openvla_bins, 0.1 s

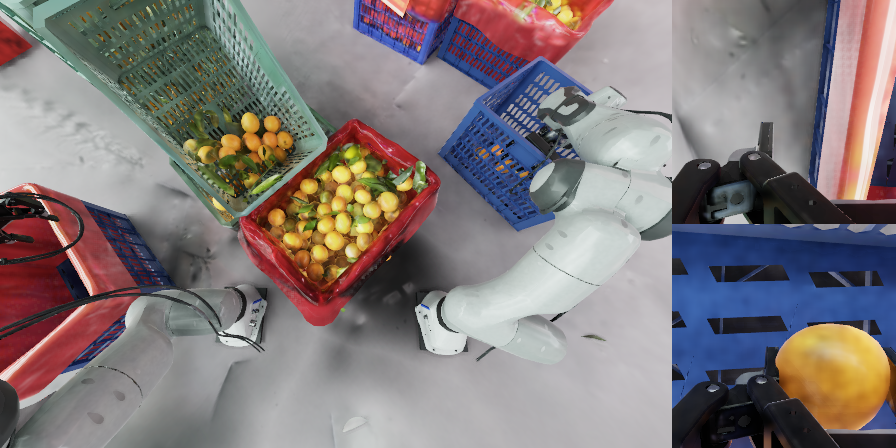R 711 -242 920, -30 39 87, -61 -78 14, 56. L -763 13 562, 8 29 96, -67 72 -16, 70. Camera 915, -2 -29 -96

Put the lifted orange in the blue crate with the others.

128 128 130 128 128 128 48 126 129 129 128 128 129 203
